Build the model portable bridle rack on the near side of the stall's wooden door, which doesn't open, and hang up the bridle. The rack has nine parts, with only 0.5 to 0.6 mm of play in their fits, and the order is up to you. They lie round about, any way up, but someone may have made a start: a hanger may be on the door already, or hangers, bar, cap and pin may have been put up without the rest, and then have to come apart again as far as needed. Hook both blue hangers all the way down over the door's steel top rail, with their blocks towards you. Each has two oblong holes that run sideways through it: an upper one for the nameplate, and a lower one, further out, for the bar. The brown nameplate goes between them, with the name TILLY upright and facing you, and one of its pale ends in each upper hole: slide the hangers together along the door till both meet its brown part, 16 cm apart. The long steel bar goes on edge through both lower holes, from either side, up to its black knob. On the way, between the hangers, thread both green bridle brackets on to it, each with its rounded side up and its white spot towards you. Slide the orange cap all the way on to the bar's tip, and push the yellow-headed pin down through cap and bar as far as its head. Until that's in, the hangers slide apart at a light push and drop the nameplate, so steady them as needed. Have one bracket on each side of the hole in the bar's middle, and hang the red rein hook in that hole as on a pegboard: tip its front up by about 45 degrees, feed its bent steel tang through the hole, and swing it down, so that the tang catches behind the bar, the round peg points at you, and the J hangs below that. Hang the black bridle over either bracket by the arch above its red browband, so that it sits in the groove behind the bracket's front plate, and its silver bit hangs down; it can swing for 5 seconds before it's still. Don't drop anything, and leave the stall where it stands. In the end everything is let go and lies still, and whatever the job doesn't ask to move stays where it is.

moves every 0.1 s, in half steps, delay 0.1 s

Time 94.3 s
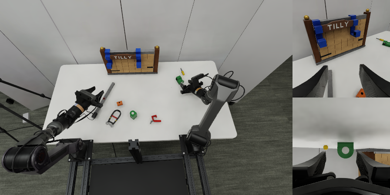C562 R567723402462550578411503455060 L436678359545522586589495455049

R482520533
R484522532
R488520527
R491516521
R497512511
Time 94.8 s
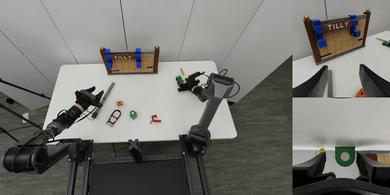C562 R563726408461548579411503455060 L436678359545522586589495455049

R500510504
R500508500498502497488
R502508499498502497488
R502506499498502497495
R500506500
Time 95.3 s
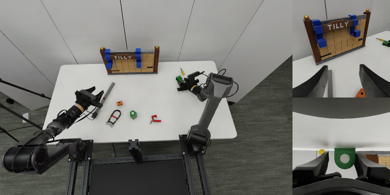C562 R563727409462548579411503455049 L436678359545522586589495455049

R499506498
R501506497
R501504497499500498460
R501502497497500499460
R501502497498500501465
